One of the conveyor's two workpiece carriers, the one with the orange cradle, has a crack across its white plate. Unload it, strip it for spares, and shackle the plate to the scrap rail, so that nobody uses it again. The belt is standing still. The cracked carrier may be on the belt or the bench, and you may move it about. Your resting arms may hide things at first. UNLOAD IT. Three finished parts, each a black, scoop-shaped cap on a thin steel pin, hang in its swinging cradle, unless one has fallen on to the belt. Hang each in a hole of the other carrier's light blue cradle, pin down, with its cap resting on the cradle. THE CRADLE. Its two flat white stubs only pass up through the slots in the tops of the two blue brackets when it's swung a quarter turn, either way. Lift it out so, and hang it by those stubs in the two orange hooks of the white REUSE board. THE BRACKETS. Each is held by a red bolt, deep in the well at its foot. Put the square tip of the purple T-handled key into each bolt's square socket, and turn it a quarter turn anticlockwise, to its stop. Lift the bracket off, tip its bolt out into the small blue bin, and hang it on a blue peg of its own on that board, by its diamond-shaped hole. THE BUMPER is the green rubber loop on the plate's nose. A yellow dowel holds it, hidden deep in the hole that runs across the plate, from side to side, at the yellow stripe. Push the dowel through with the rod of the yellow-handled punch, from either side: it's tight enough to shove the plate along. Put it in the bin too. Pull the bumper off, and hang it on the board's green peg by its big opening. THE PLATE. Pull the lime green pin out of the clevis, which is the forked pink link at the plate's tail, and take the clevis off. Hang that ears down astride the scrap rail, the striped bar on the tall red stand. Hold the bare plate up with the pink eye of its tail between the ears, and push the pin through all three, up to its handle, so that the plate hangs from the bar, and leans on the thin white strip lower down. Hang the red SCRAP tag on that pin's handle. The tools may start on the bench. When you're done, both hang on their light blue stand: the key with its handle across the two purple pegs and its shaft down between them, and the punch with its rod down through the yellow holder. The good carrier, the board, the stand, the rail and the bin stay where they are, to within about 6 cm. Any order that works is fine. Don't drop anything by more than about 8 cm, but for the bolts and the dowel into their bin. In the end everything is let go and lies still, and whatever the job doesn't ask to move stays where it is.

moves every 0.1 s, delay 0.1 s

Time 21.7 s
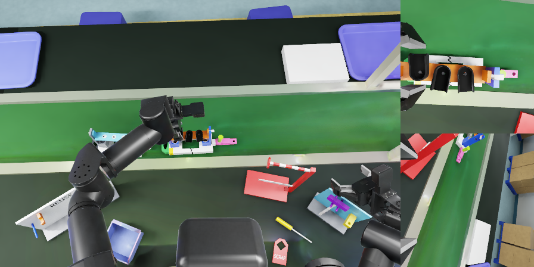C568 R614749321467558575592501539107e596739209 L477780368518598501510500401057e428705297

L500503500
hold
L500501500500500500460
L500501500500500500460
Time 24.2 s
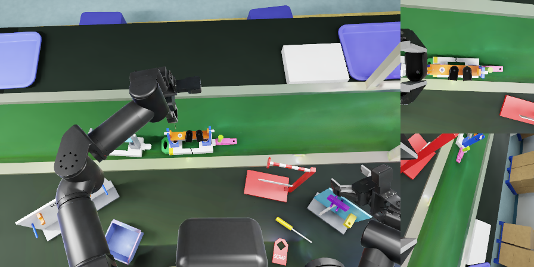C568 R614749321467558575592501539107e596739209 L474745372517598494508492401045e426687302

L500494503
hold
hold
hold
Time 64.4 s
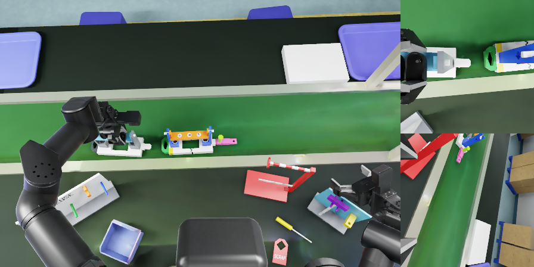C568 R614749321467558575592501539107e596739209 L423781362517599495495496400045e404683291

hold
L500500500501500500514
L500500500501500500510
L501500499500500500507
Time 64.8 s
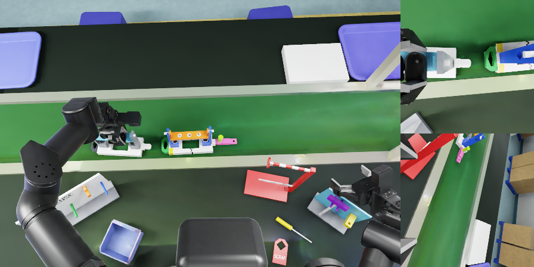C568 R614749321467558575592501539107e596739209 L423781362517599496495496400049e404683291

hold
hold
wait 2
L499487500
L500474500
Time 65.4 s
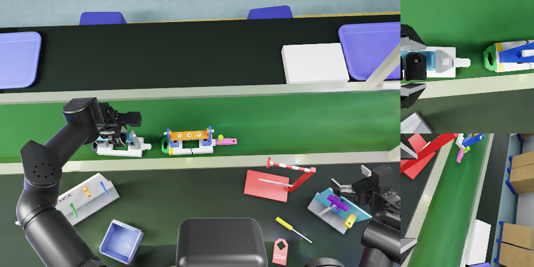C568 R614749321467558575592501539107e596739209 L423781361516599495495496400053e403683290

L500464503
L500461503
L499461502
L500463502
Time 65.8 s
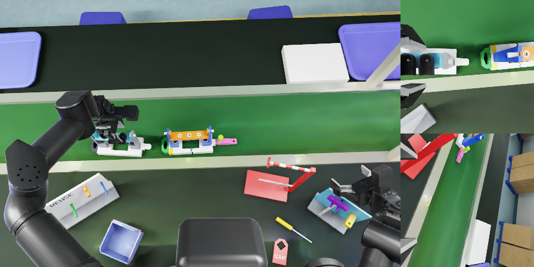C568 R614749321467558575592501539107e596739209 L423767361516598495496496400053e400676288

L500478502
L500492502
hold
hold
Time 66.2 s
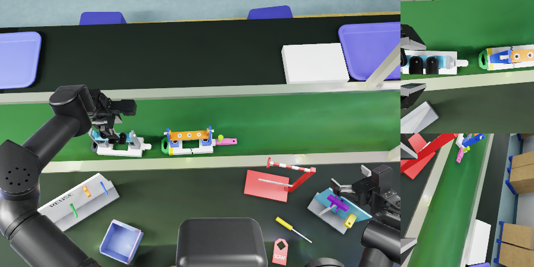C568 R614749321467558575592501539107e596739209 L423760362517599496495496400053e398672286

hold
L515504499505502501473
L529507498510504501473
L529505496508505500482
L527504496508505500500
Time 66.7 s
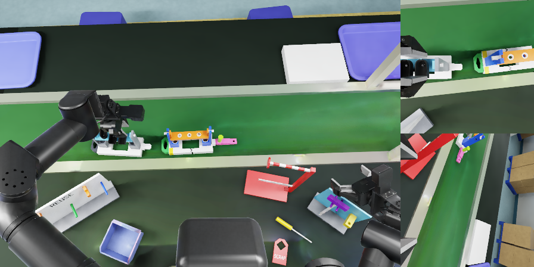C568 R614749321467558575592501539107e596739209 L430762362515599504492505400029e397671285

L531506497510505500500
L537507495510505500500
L522504496506503500500
L523505496507504500500
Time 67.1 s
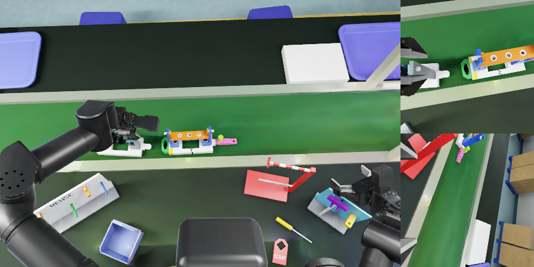C568 R614749321467558575592501539107e596739209 L441764361515597516486519403027e396671285

L530507499511504500500
L536508494510505499500
L536508495512505499500
L537509495514505498500
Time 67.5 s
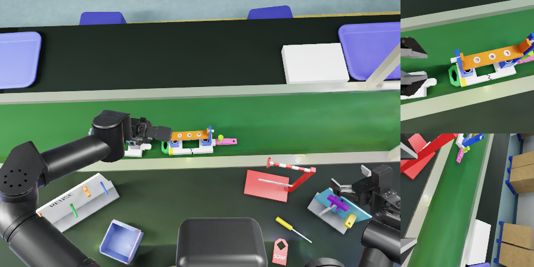C568 R614749321467558575592501539107e596739209 L454767361516593534481537409027e397673286

L530509493510505498500
L528510493511504498500
L532510496516503497500
L535514490516505495500
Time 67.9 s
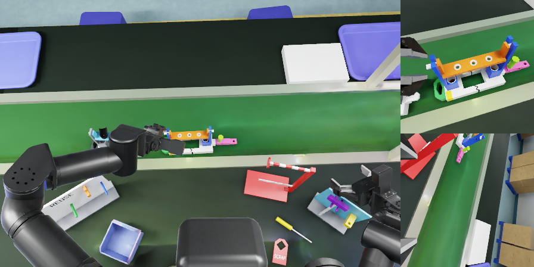C568 R614749321467558575592501539107e596739209 L464769361520584550478553418027e399677287

L531514490515504494500
L525515491515502494500
L524514491516502494500
L520515490516502494500
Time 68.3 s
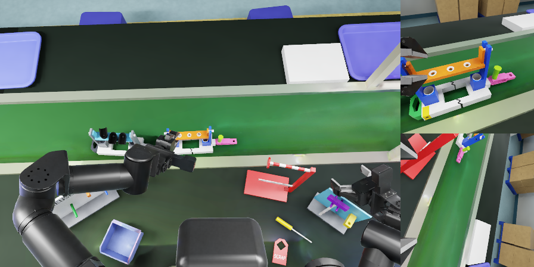C568 R614749321467558575592501539107e596739209 L476772360529566569480575437027e401687288

L517516491516501494500
L512516492516499495500
L510516492515499495500
L507516492515498495500
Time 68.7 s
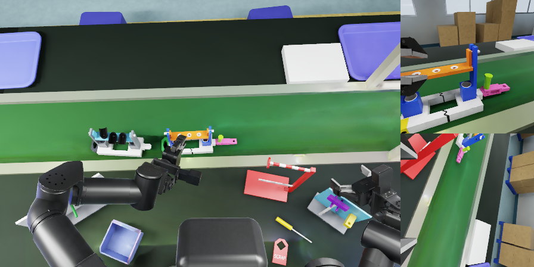C568 R614749321467558575592501539107e596739209 L482776358534543584486590460027e405700286

L503516493516497495500
L502513493508498497500
L501512494506498497500
L501505499511498496500
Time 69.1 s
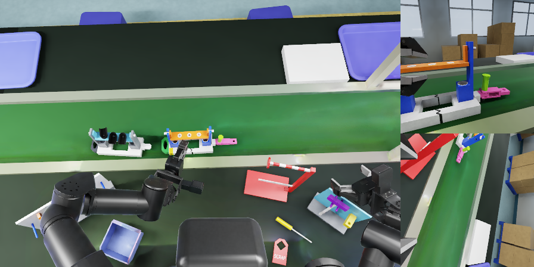C568 R614749321467558575592501539107e596739209 L483780356533524591493597478027e409711283

L500510496509498497500
L501508496505499498500
L501506498505499498500
L501504499508498497500
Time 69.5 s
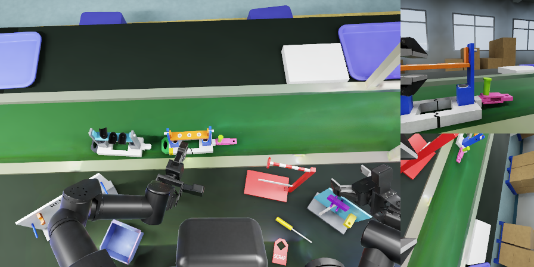C568 R614749321467558575592501539107e596739209 L483782356531509595497600491027e412718280

L501507497508498497500
L502507496506499498500
L501505498503499499500
L501502500
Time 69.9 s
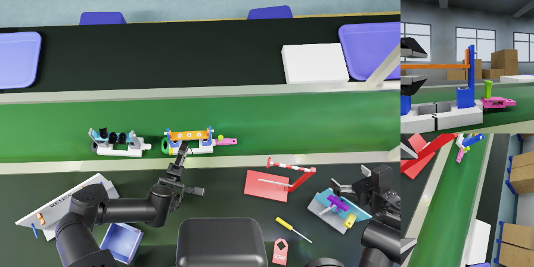C568 R614749321467558575592501539107e596739209 L483783355530500595500600500027e415722278

hold
hold
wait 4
L505500513
L510499527502500500500
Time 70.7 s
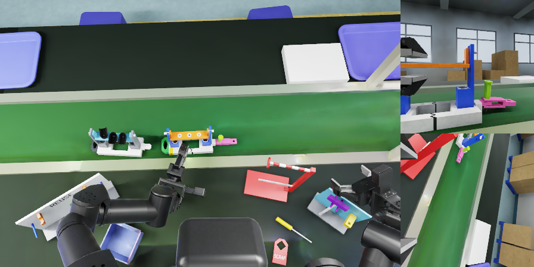C568 R614749321467558575592501539107e596739209 L483784356530500596500600500027e416723279

L511496531
L509497528
L505498518
L502498510
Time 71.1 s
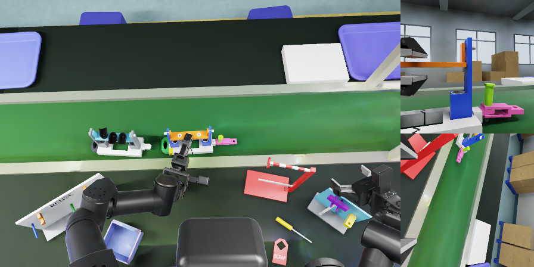C568 R614749321467558575592501539107e596739209 L487783367530497596500600503027e422723282

L501500503
hold
L500499501500500500473
L499499501500500500473
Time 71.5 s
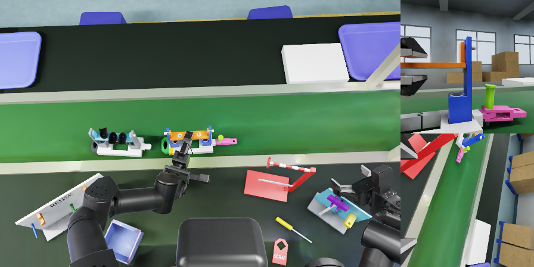C568 R614749321467558575592501539107e596739209 L487784367530497595500600503021e423723282

L500500501500500500485
L500500500500500500493
L499500500500500500493
L500500500500500500493
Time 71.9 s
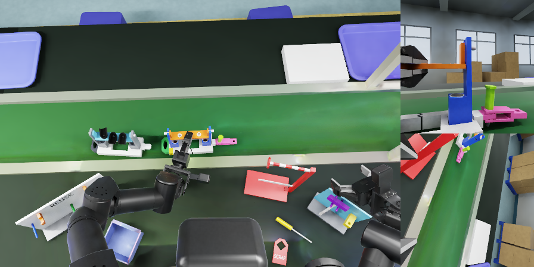C568 R614749321467558575592501539107e596739209 L487783368530497595500600503008e422722283

L500500498493500500493
L500501497487500499493
L500499496484500499493
L500499494482500500493
L500498493482501499493
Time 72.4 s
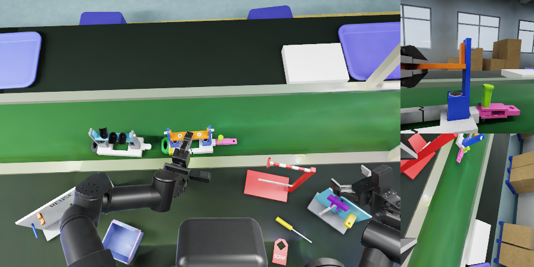C568 R614749321467558575592501539107e596739209 L488783366529519594502598480008e417717285

L500498494482501499493
L499498495482500499493
L499497495482500499493
L499497495482500500493
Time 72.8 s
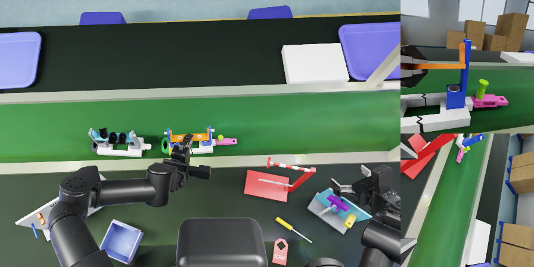C568 R614749321467558575592501539107e596739209 L488783364530543585503589454008e412709287

L499497495483500500493
L499496496483500499493
L499496497482500499493
L498495497482500500493
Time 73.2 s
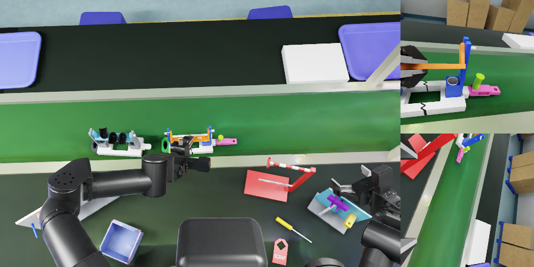C568 R614749321467558575592501539107e596739209 L488782362531561573504576435008e410702289

L498495497483500500493
L498495498483500499493
L498495499483499499493
L498495499483499500493
